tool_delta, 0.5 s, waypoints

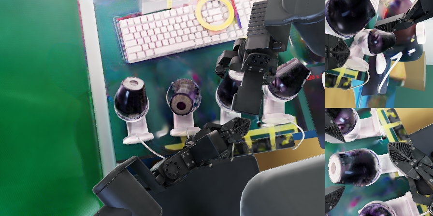R 183 719 202, 10 99 -3, -97 11 24, 80. L 196 742 93, 80 39 46, 50 0 -87, 0. Camera 832, 0 98 17, 100 0 0

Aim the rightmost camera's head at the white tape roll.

R500498500501500511469 L481501500499500501500
